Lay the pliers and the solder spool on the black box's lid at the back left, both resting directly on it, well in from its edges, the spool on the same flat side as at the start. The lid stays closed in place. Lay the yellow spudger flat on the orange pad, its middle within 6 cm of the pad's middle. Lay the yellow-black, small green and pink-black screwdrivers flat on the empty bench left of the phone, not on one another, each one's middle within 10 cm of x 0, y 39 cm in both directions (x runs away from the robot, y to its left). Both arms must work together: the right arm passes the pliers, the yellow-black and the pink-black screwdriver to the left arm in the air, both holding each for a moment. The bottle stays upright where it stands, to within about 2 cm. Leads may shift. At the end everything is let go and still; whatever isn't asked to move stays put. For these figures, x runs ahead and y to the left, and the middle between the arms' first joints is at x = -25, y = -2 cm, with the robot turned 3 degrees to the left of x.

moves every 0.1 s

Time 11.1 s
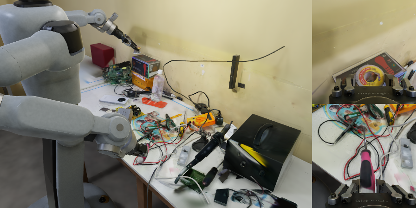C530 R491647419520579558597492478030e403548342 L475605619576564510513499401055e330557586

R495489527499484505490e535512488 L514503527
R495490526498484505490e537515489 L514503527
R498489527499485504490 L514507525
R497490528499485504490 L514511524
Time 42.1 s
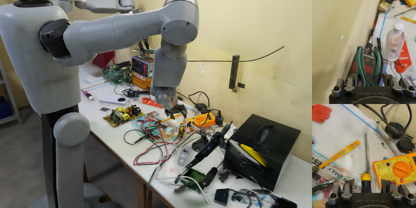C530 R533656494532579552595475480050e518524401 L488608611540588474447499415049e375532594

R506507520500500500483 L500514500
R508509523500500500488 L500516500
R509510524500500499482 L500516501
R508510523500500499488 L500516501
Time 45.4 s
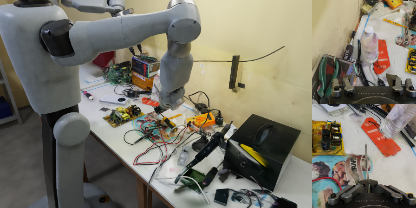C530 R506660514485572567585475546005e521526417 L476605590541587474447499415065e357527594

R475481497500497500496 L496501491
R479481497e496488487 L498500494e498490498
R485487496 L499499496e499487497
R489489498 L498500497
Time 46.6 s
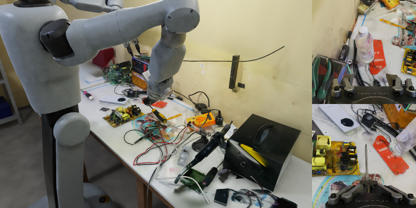C530 R493648513484572567584475548005e519519412 L474605587541587473447499415065e356521592

R498497498 L499500498e502485496
R500499498
R501500498
R502501498
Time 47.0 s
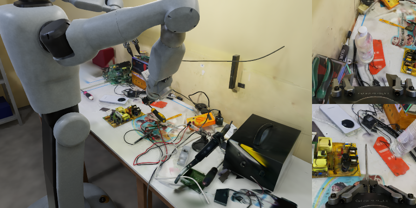C530 R492647513483572567584475548005e519518412 L474605586541587474447499415065e356518591

R502501498
R502501498
R502501498
hold
hold
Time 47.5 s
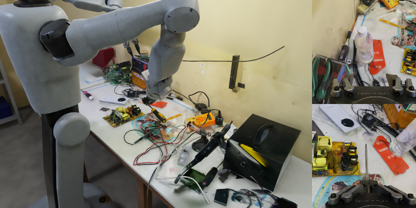C530 R493647512484572567584475547005e519518412 L474605586541587474447499415065e356518591

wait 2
R494499506499500499496 L498504493500502500500
R488497512 L496509485500505500500
R479493519499500500496 L492514479500508500492
R477494519498501499496 L490516476500509501492
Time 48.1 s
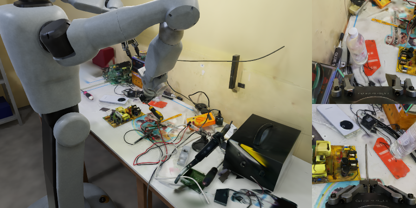C530 R489646517487574566585474546005e519517417 L472609580539587471440500420061e356518591

R475493521498500499496 L490516475500509501490e503496499
R474493520498500500496 L491515474500509500494e504495499
R476493521498500499496 L491515475500509500492
R475493521498500499496 L491515475500509501494
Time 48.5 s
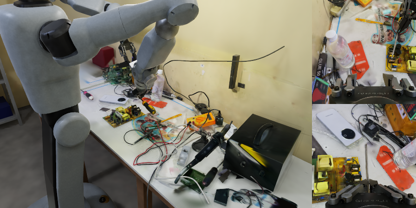C530 R480644525490577563586474545005e519517426 L469615570535588466430500429051e358517591

R476493521499500499496e500504522 L491516475500509501491
R476494519499500499496e500506521 L491516475500510500494
R480495515499500500496 L490516475499509500492
R484495512499500500496 L490516475499509501494
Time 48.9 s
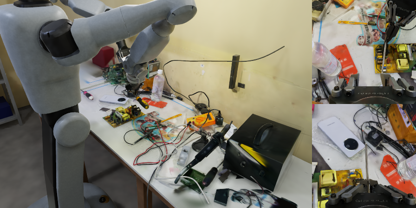C530 R473642531492578562586474544005e518518434 L466621560530587461421500438042e360518592

R490497509 L491515477500509501492
R491498507 L493512480500508500494
R494499505 L494509485500505500500
R494498506499500500496 L495508488500504501500
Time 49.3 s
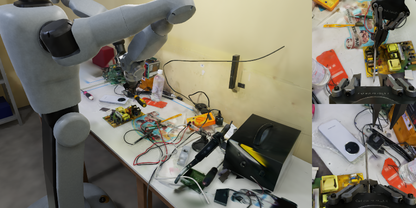C530 R470641533492579561586475544005e518518437 L464625552526587459416500446035e362519592

R493498507 L496507490500504501500
R494498506 L497505493e501507502
R497500503 L497504494500502500500e499507502
L498503494
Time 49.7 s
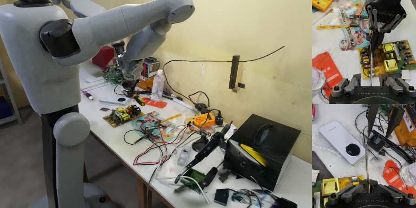C530 R469641534492579561586475545005e518518439 L462627549524588458414499450035e364520593

L498503495500502500500
L498503496500502500495
L498503495500502500495
L498503495
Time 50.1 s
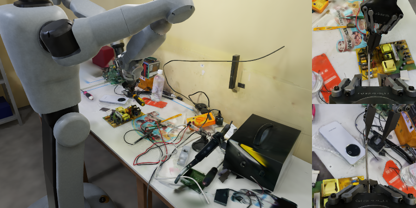C530 R469641534492579561586475545005e518518439 L462628547523588457413499452031e364521593

L499503496500502500500
L499502498
hold
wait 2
L502507497
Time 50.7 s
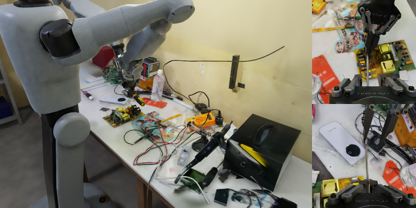C530 R469641535492579561586475545005e518518440 L462629546522588457412499453030e365521593

L504514494
L506518492
L506516492
L505514493
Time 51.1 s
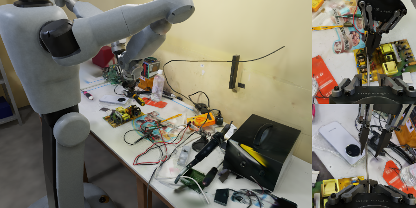C530 R469641535492579561586475545005e518518440 L464636543522588457412499453030e370523593

L503507496
L503505497e502508502
L504506497e502508502
L503507497
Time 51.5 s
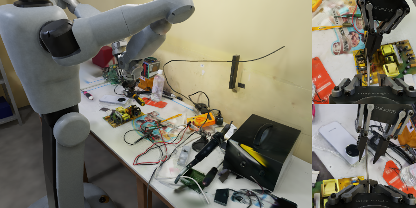C530 R469641535492579561586475545005e518518440 L464639542522587457412499453030e372526594

L503506499
L503505498
L502503499
L502502499
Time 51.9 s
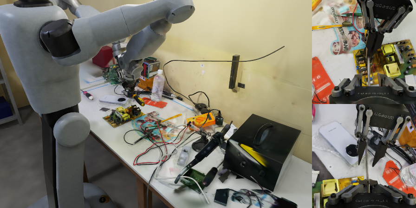C530 R469641535492579561586475545005e518518440 L465641541522588457412499453030e373527594

L503503499
L503504498
L502502498
hold
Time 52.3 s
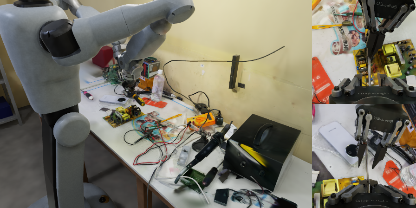C530 R469641535492579561586475545005e518518440 L466642541522588457412499453030e374527594

L501500500500499500469
L501500500500499500469
L501500499500500500481
L500499499500500500495
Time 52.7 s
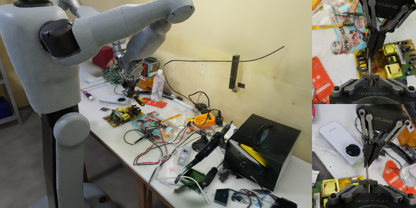C530 R469641535492579561586475545005e518518440 L466642541522588457412499453005e374527594

L500499500500500500495
L500499500500500500495
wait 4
R500500500500500500532
R500500500500500500532
R500500500500500500525
R500500500500500500508
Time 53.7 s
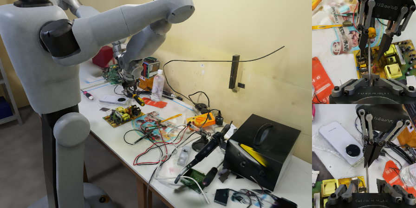C530 R469641535492579561586475545034e518518439 L466642541522588457412499453005e374527594

hold
hold
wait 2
R501491493
R502482487
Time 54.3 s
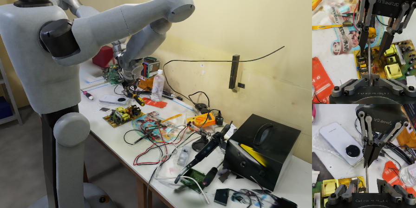C530 R469638533492579561586474545035e518516436 L466642541522588457412499453005e374527594

R508479479501501501500 L494502506
R512480475502502502500 L487502513
R516485475504502504500 L481503518500499500495
R517489477505502506500 L479503519
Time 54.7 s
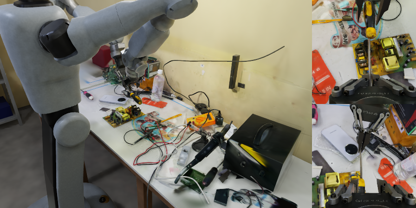C530 R474631525490576564587476542035e517512420 L460642546523587457412500452005e367528594

R521494477505503506506 L478503519
R521494478505503506506 L478503519500499500495e471510501
R521494478505503506507 L479503520e470512500
R523493479506503505500 L479503519
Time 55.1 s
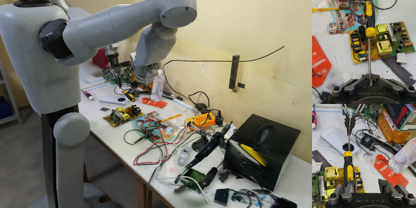C530 R482629516485570570590481538042e515514400 L451644554523587457413499451005e356531594

R524493479505503505505e487514450 L481502519500499500495
R523493479505504506500e485516452 L480503521
R524492481506504506505 L479503521
R523494480506503506500 L479503521500498500495e474510495
